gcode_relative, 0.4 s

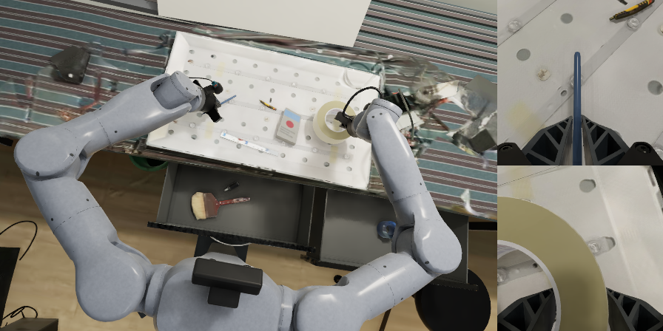R 520 -322 72, 24 -9 -97, -32 -95 0, 30. L 515 115 53, 34 -36 -87, -73 -69 0, 7. Camera 147 26 1015, 19 -5 -98, 18 -98 8

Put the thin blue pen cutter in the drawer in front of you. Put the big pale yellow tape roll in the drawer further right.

T1 G91 G1 X-30.5 Y-4.8 Z26.9 A0.6 B-0.2 C1.4 S0.0
T2 G91 G1 X-36.2 Y-13.6 Z10.3 A-1.8 B0.0 C-4.8 S0.0
